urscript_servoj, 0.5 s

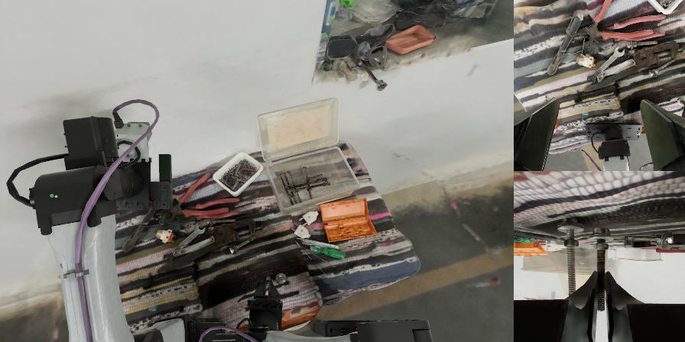R joints 92 97 53 -52 37 -81, 123 21 67, 61 -6 -79, 9 100 -1, 7. L joints 10 85 109 -86 4 10, 275 273 308, 48 1 -87, -2 -100 -2, 87. Camera 50 38 875, 44 1 -90, 0 -100 -1
servoj([1.6034, 1.6982, 0.9333, -0.9080, 0.6522, -1.4191]) # right
rq_move(234) # right
servoj([0.1762, 1.4749, 1.9019, -1.5003, 0.0752, 0.1790]) # left
rq_move(0) # left

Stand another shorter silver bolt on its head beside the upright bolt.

servoj([1.6201, 1.7600, 0.8938, -0.8322, 0.7067, -1.3886]) # right
rq_move(255) # right
